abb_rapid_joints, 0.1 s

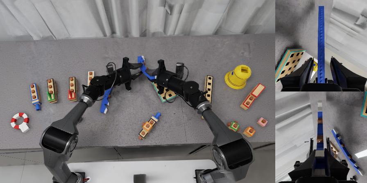R joints 19 95 -69 81 28 22, 434 -47 144, 60 68 -42, -55 -3 -84, 14. L joints -21 108 -81 -89 29 -16, 469 -17 122, 56 -75 -34, 54 2 84, 33. Camera -6 -8 888, 42 1 -91, -2 -100 -2
T_ROB_R: MoveAbsJ [18.7,94.6,-69.2,80.6,28.3,21.7], vmax, fine, tool0;
T_ROB_R: g_MoveTo 13.8;
T_ROB_L: MoveAbsJ [-21.1,107.8,-81.0,-89.4,29.0,-16.1], vmax, fine, tool0;
T_ROB_L: g_MoveTo 33.1;

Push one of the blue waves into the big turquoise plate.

T_ROB_R: g_MoveTo 0.0;
T_ROB_L: MoveAbsJ [-21.6,108.7,-81.6,-90.5,28.0,-15.8], vmax, fine, tool0;
T_ROB_L: g_MoveTo 31.9;
